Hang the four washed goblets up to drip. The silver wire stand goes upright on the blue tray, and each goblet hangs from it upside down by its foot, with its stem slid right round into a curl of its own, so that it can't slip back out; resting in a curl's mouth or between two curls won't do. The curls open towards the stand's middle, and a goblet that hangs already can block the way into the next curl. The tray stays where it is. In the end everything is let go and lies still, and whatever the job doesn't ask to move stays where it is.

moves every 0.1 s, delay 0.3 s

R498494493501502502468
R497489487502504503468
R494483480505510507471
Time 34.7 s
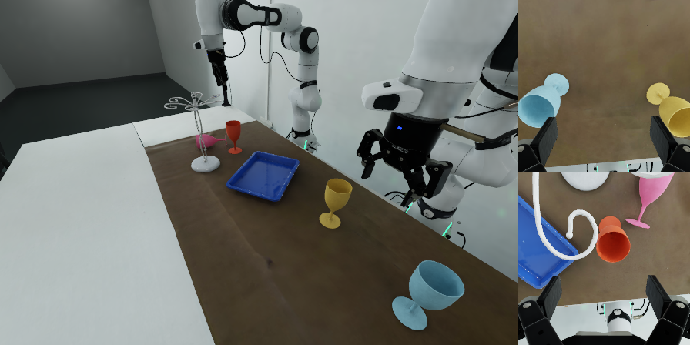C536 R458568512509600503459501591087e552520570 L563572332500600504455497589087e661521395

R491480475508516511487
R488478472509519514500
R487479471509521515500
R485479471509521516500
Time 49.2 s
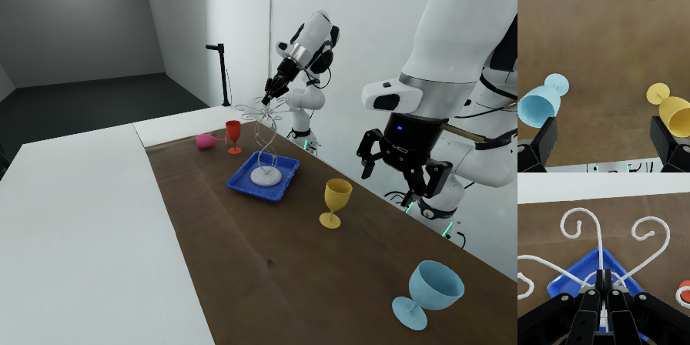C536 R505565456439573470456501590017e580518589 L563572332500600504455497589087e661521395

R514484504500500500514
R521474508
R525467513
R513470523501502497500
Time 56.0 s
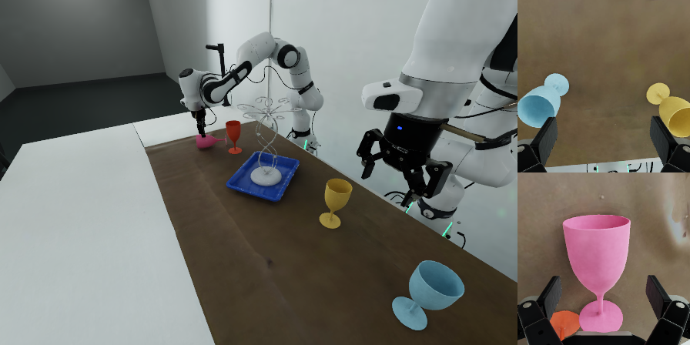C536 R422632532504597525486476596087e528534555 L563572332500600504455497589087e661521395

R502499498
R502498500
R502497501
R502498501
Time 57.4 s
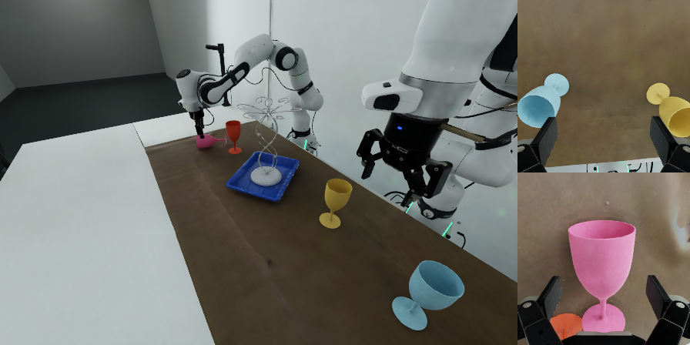C536 R421634531505597524485477596087e526536554 L563572332500600504455497589087e661521395

R500527505
R498524504
R496522503
R495520503
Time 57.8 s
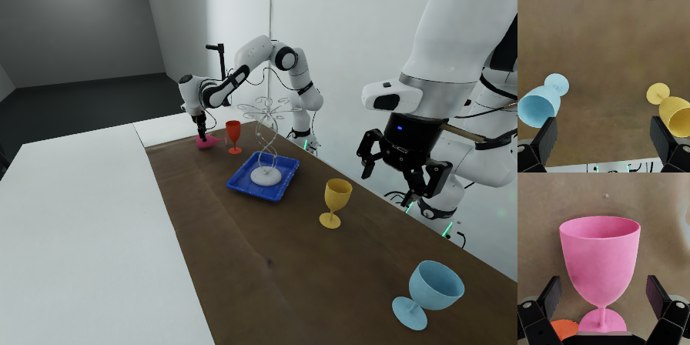C536 R423640533506597524485477596087e526536554 L563572332500600504455497589087e661521395

R495520502
R494517501
R494517501
R494518501
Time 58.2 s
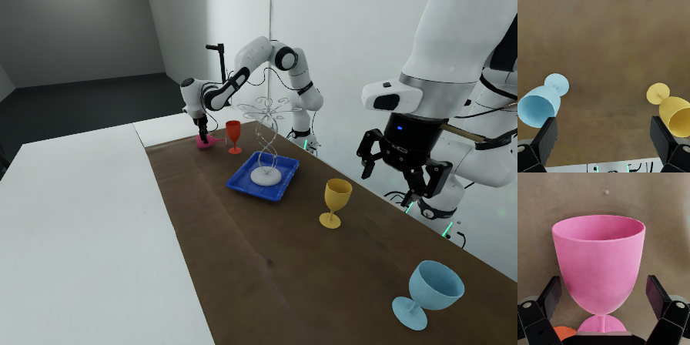C536 R424643534506597524485477596087e526536554 L563572332500600504455497589087e661521395

R494517501
R494515501
R494513500
R494511500
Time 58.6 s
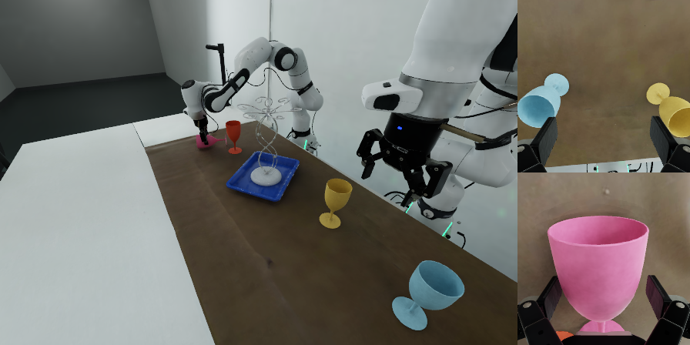C536 R424645535506597524485477596087e526536554 L563572332500600504455497589087e661521395

R494510499
R495510500
R497507500
R498504500
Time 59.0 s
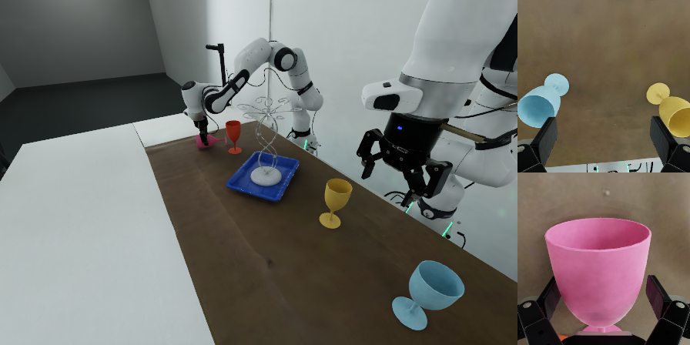C536 R424647535505597524485477596087e525537554 L563572332500600504455497589087e661521395

hold
R499498500
R500497500
R500497500
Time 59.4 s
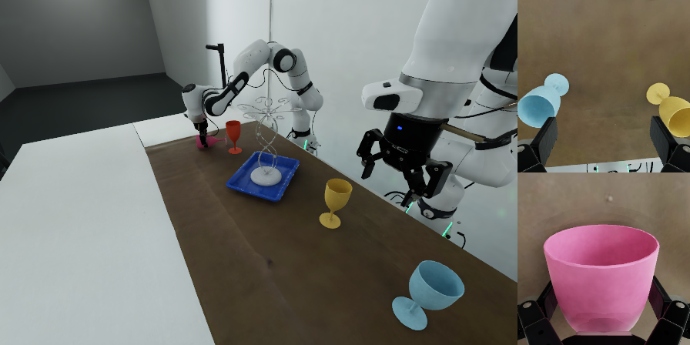C536 R423650535504597524485477596087e524538553 L563572332500600504455497589087e661521395

R500497500
R500497500
R500497500
R500497500
R500497500
R500497500
R501498500
R501498500
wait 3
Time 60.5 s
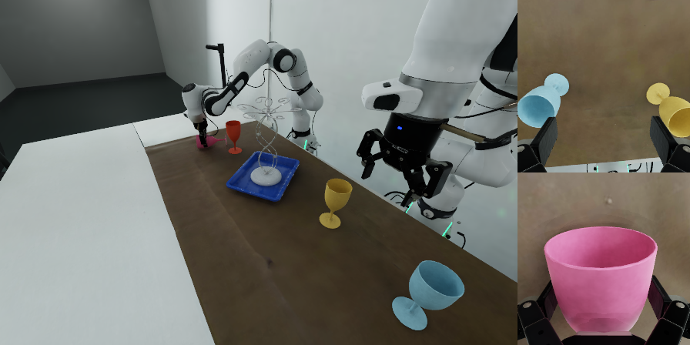C536 R422649535504597524485477596087e524538553 L563572332500600504455497589087e661521395

hold
R502500500
R502500500
R502500500501500499460
R501500500500500500460
R500500500500500500460
R500500500500500500460
R500500500500500500460
R500500500500500500460
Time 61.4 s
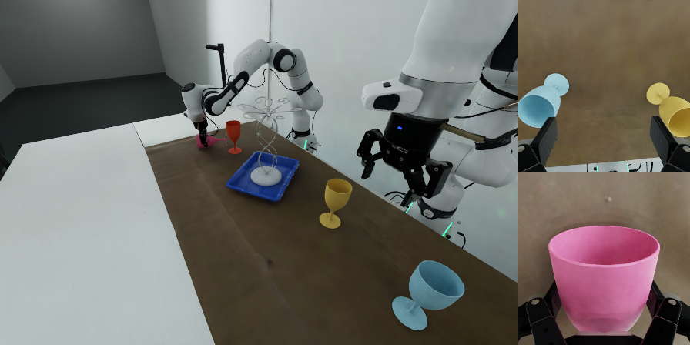C536 R423649535505597524485477596079e524538553 L563572332500600504455497589087e661521395

hold
R500489500
R500477500
R500458500
R499442500
R500429502
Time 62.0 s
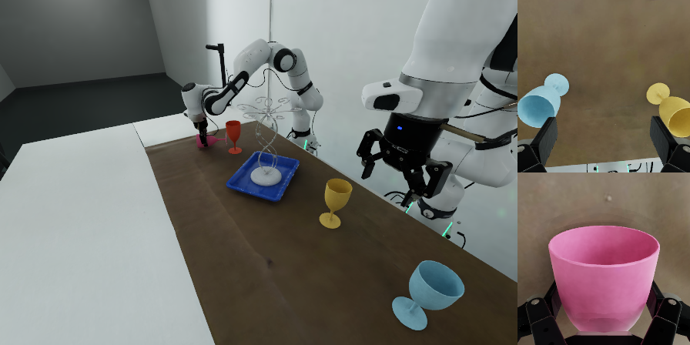C536 R423648535505597524485477596079e525537554 L563572332500600504455497589087e661521395

R501422504
R505421508496503499490
R507422512492506497490
R512432514487511494490
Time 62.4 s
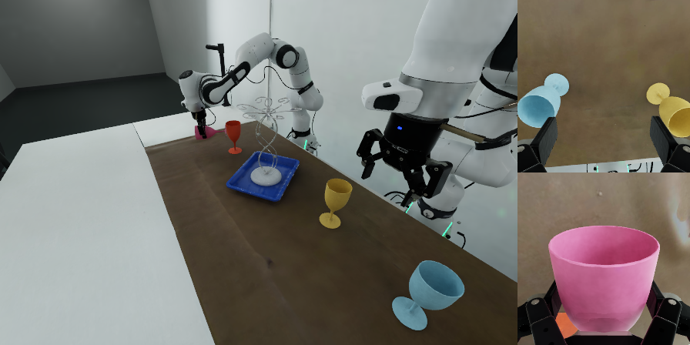C536 R424629534506597522488479597079e529533557 L563572332500600504455497589087e661521395

R516441515484514492490
R520454516483515491490
R524464516483515491490
R529474514483516490490
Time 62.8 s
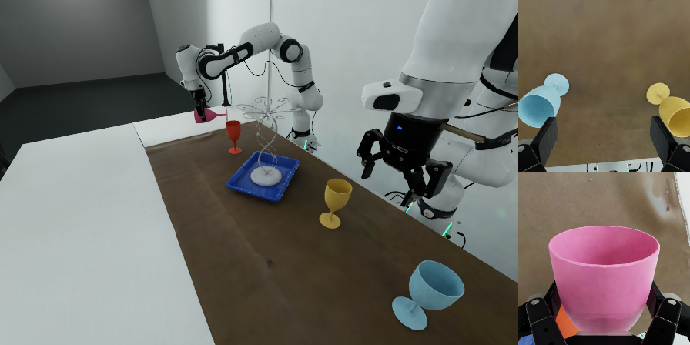C536 R429606537513599510498490599079e534528563 L563572332500600504455497589087e661521395

R534480512484517489490
R541486510484518488490
R546491509485518487490
R551495507485518487490
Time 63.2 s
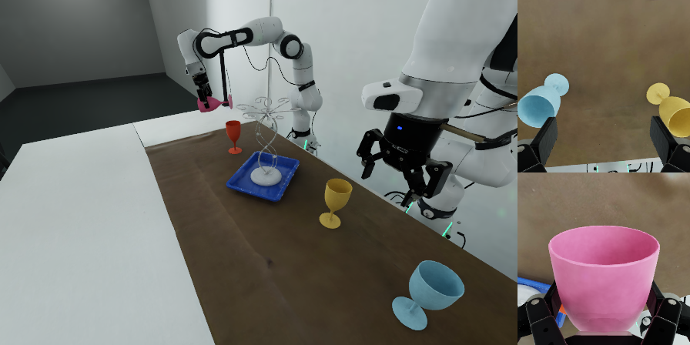C536 R437595541524597490513507599079e537525570 L563572332500600504455497589087e661521395

R554497505485518486490
R542500504489513490490
R542501502490513490490
R544502499490513489490
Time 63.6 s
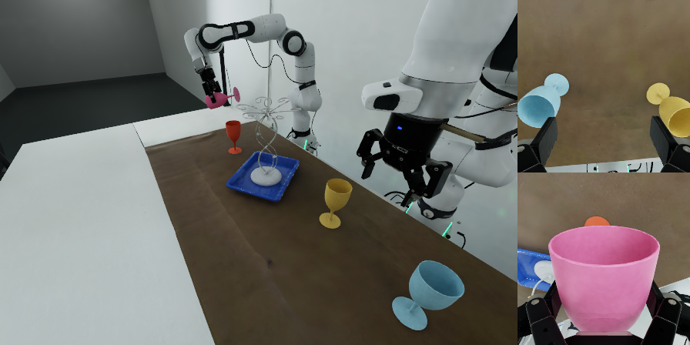C536 R447592543533590473529518594079e542522575 L563572332500600504455497589087e661521395

R538503498492512490490
R542503498491512489490
R545503497490513488490
R540502497491512489490
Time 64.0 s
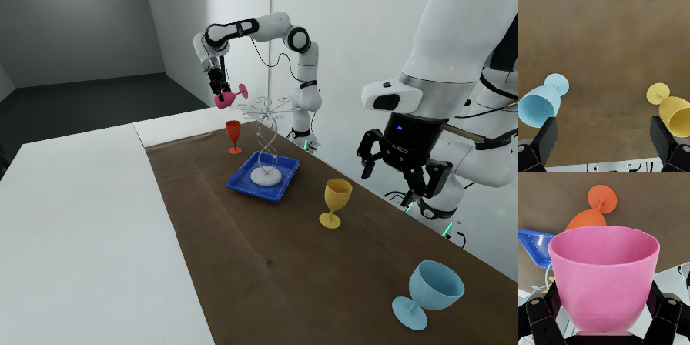C536 R461592543540581457543524587079e550520581 L563572332500600504455497589087e661521395

R543503495491512488490
R546502492491512487490
R541502492492511488490
R543503490492511487490
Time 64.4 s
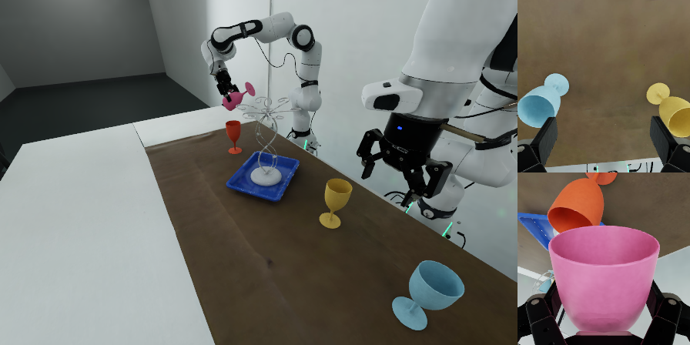C536 R472592542544572446555526580079e556518585 L563572332500600504455497589087e661521395

R544502488491512486490
R540502489492511488490
R541502486492511487490
R543501483492511486490
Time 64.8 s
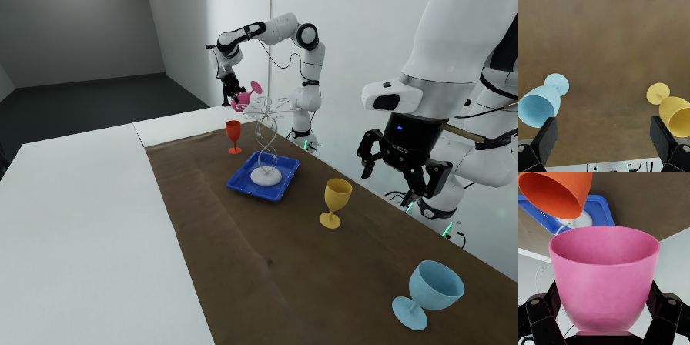C536 R483592538548560436565525572079e563518588 L563572332500600504455497589087e661521395

R538501483493510487490
R539502480493510486490
R539501477492510485490
R534502478493509486490
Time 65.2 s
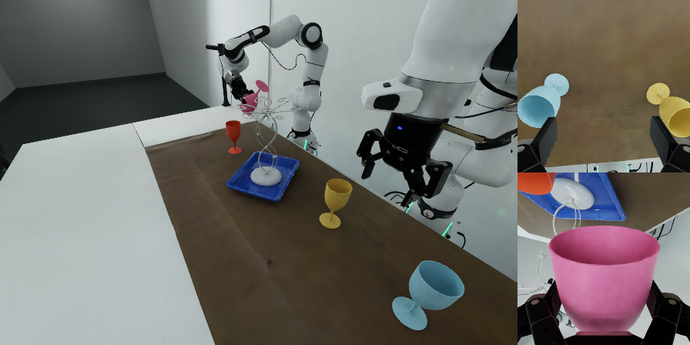C536 R495593533551546427573521565079e569517591 L563572332500600504455497589087e661521395

R534502474494509485490
R533502469494508484490
R529502469495508486490
R527503465495507486490
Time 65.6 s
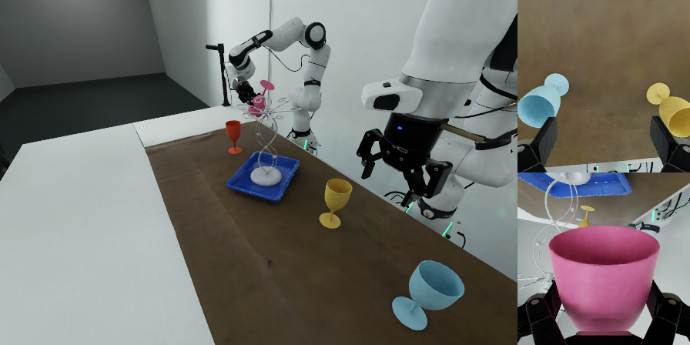C536 R505593526552531420580515558079e573518593 L563572332500600504455497589087e661521395

R525503462495507485490
R522503461495507486490
R518505459496506486490
R514506461497505488490
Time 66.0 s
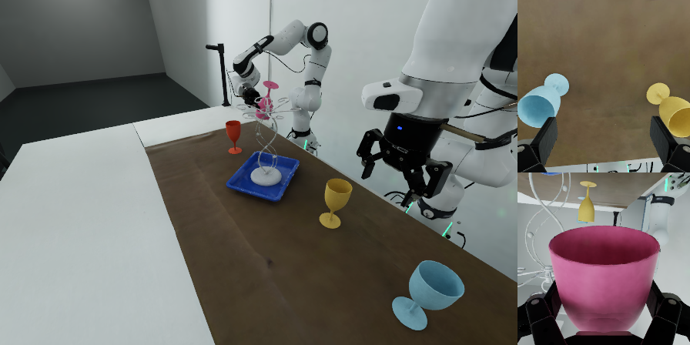C536 R512592517552517416584508553079e575518593 L563572332500600504455497589087e661521395

R510507465498504489490
R506508470500504490490
R502510476501503492490
R499512480502503493490
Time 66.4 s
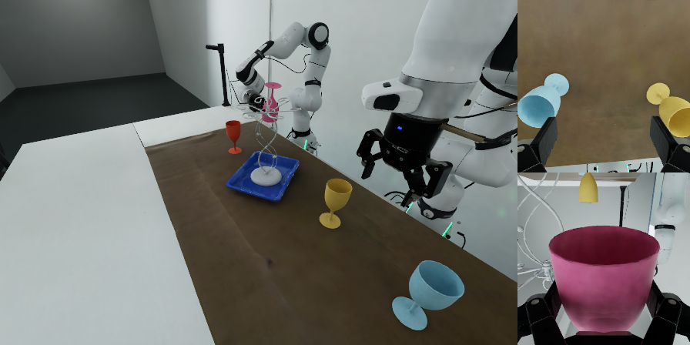C536 R519590504550501413587500550079e574518593 L563572332500600504455497589087e661521395

R497512482502502495490
R496513484502502495490
R496513485502502496490
R496512486502502496490
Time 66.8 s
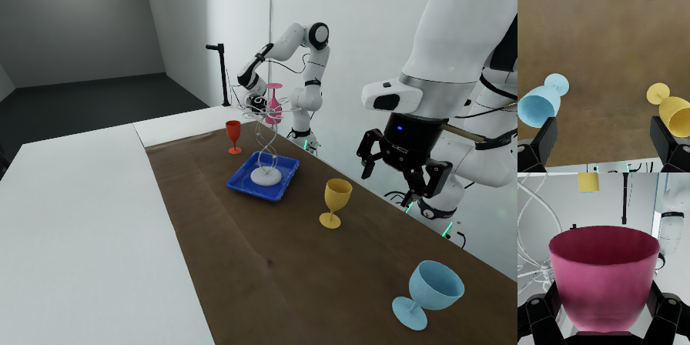C536 R521589498548495413587496549079e573518592 L563572332500600504455497589087e661521395

R497512486502502497490
R497512486502501497490
R497512489503501498490
R497512492503501498490
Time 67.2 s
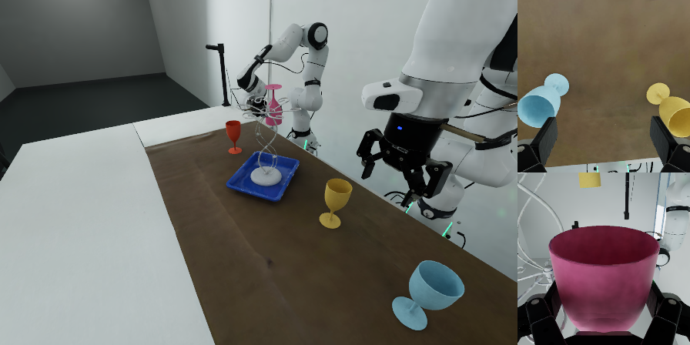C536 R521589495547492412588493548079e570517590 L563572332500600504455497589087e661521395

R496512494503501499490
R495511495503501499490
R496511496503501500490
R496510496503501500490
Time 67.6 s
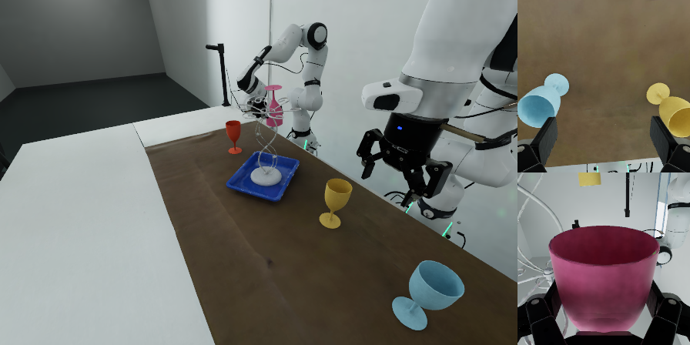C536 R521590493547491412587492548079e569517589 L563572332500600504455497589087e661521395

R496510496503501500490
R496507497
R497504498
R497501500
R497499500
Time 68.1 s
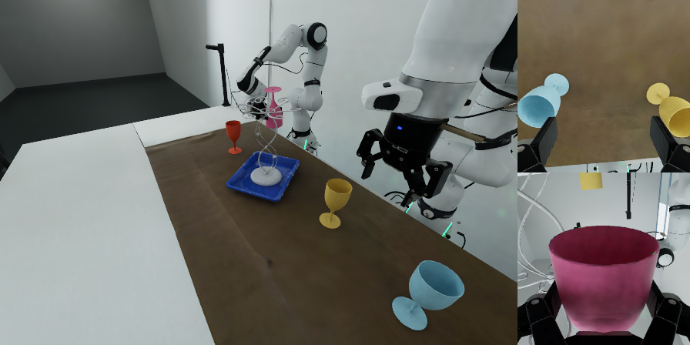C536 R521592492547492412588491547079e569517588 L563572332500600504455497589087e661521395

R498498501
R499499501
hold
hold
